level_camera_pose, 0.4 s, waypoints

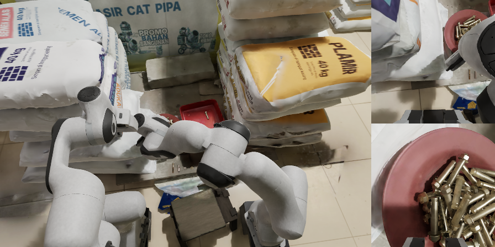R -171 1112 565, 17 96 22, 70 -28 65, 17. L -301 829 439, 0 100 5, 100 0 2, 17. Camera 1302, -2 87 50, 100 2 0
R457778391517596522570472565017 L425707360500600505600500502017

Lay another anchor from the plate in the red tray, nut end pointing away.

R463774405498600497588503547019 L425707360500600506600500502018
